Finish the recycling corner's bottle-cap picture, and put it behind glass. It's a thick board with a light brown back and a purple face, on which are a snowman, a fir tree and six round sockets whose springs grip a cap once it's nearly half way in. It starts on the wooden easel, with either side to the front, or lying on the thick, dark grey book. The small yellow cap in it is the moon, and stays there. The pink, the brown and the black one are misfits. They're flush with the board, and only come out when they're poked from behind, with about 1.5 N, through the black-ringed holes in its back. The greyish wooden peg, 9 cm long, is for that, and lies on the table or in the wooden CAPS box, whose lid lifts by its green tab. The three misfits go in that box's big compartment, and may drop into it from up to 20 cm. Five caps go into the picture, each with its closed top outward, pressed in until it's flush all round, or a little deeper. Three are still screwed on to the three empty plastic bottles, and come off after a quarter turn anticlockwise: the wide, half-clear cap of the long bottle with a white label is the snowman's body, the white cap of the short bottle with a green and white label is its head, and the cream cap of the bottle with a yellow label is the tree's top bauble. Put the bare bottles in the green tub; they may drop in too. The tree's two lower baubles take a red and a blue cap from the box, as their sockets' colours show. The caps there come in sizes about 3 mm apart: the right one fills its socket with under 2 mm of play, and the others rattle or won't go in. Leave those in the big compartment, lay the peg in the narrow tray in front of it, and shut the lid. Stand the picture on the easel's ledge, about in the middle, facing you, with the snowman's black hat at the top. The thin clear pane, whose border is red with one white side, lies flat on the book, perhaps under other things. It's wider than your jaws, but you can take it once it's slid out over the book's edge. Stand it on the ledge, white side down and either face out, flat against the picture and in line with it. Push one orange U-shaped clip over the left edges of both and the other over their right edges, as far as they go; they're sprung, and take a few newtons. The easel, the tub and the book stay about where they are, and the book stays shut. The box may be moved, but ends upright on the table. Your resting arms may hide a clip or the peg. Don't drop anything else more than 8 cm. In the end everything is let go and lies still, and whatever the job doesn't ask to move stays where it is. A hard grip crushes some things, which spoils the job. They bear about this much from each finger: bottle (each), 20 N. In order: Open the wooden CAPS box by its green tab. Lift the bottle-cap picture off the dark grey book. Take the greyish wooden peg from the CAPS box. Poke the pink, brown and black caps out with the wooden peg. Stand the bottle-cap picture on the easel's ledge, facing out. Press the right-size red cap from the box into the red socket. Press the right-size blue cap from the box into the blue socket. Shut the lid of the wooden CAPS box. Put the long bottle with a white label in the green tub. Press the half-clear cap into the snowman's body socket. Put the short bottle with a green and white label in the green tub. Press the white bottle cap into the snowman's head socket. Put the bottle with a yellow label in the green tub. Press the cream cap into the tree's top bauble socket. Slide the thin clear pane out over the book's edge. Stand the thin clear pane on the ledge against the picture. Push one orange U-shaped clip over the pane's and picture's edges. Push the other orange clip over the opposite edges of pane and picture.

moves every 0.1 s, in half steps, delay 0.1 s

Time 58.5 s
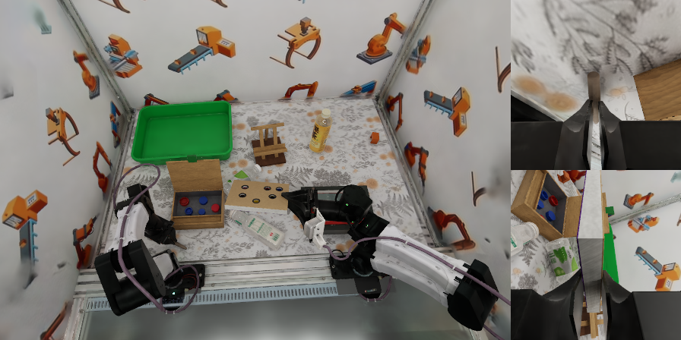C559 R518688338401505514502410544017 L427736323501600502545498589006

L500502496
L500502496
L500502496
hold
L500502496
L500502496498500500514
L500502496498500500514
L500500498498500500509
L498494502
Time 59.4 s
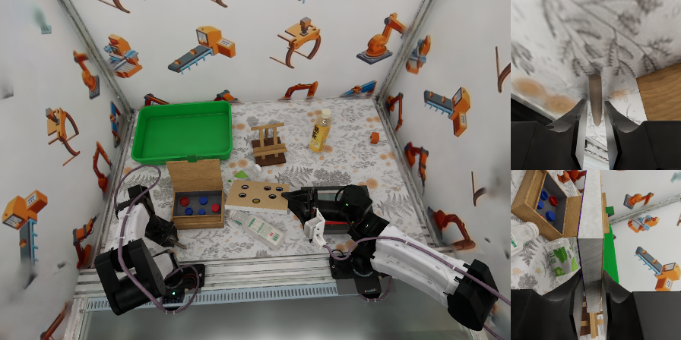C559 R518688338401505514502410544017 L427737323501600501546498589019

L498494504
L498494504
L498496504
L496500504
L496502504
L496504504
L498506504
L498506504
